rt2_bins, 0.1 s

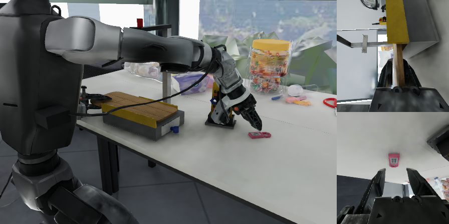R 394 -348 38, 42 -38 -83, 66 75 -1, 45. L 214 63 56, 78 -62 -6, -2 7 -100, 14. Camera -289 -607 359, 71 59 -38, 64 -77 0

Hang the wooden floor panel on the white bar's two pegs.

0 128 128 128 128 128 128 117 128 128 127 129 128 128 255
